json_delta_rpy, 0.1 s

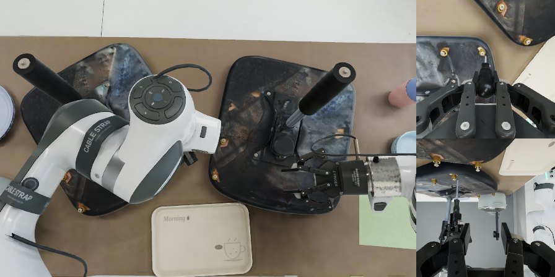R 449 -181 238, -7 91 -42, -100 -7 1, 45. L 538 77 213, -3 1 -100, -84 -54 2, 26. Camera 450 15 874, 15 -1 -99, 1 -100 1

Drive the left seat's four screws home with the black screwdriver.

{"left": {"grip": 0.00}}
